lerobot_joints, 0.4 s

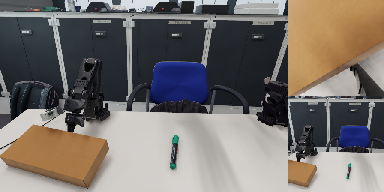R joints 13 -39 76 18 46, 185 -37 29, 57 -13 -81, -74 -53 -43, 110. Camera 640 161 387, -91 5 -41, 5 100 1
{"j1.pos": 13.4, "j2.pos": -39.3, "j3.pos": 75.7, "j4.pos": 17.9, "j5.pos": 45.9, "grip.pos": 97}

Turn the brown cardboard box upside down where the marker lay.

{"j1.pos": 12.6, "j2.pos": -37.3, "j3.pos": 82.2, "j4.pos": 7.3, "j5.pos": 62.7, "grip.pos": 99}
